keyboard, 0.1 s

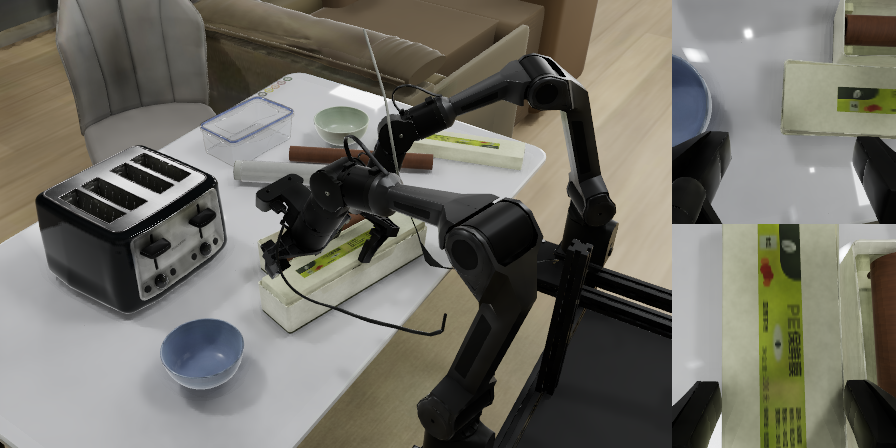R 24 851 1075, -34 91 -25, -65 -3 76, 69. L -65 764 930, -33 88 35, 74 1 67, 71. Camera 939, 0 60 80, 100 0 0

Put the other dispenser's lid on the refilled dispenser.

R> d3 r1 e1 x12 L> x1
